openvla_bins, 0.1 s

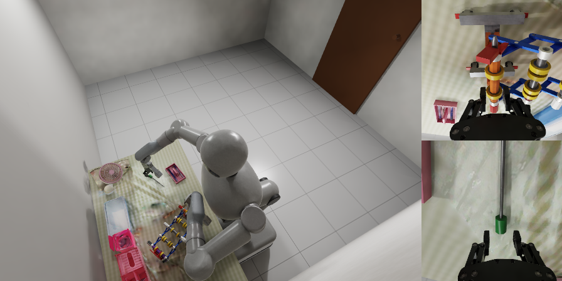R -470 256 1775, -4 58 81, -59 64 -49, 36. L -131 459 1463, -16 50 85, -61 63 -48, 25. Camera 1615, 0 -61 -79

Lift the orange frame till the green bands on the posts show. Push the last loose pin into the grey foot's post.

126 131 132 128 128 128 132 126 132 133 128 128 128 97
